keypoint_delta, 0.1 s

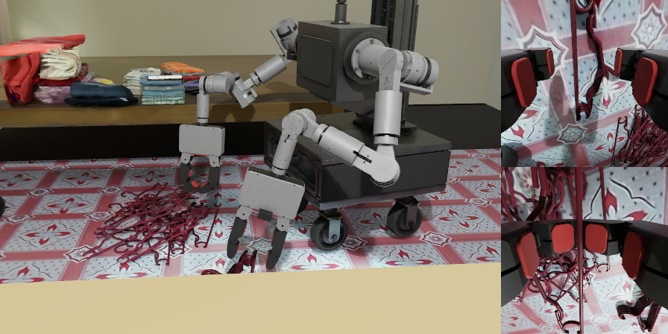R -205 836 1963, -5 99 -11, 97 2 -26, 2. L 1 820 1432, -27 96 5, -95 -27 15, 106. Camera 964, 0 34 94, 100 0 0

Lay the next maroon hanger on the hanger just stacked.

R500500500504501500495501502 L500502502505501499496498500
